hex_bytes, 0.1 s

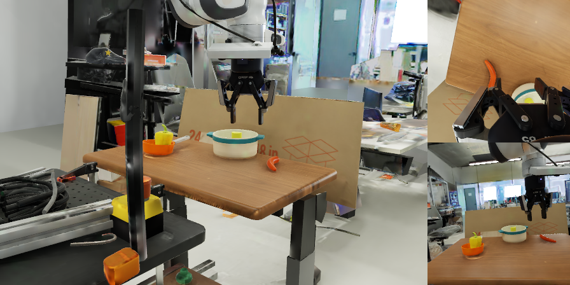R 78 160 919, 2 100 -1, -94 2 33, 60. Camera 273, 0 23 97, 100 0 0

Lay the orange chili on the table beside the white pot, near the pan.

7ED7B98447F97FF7E6522
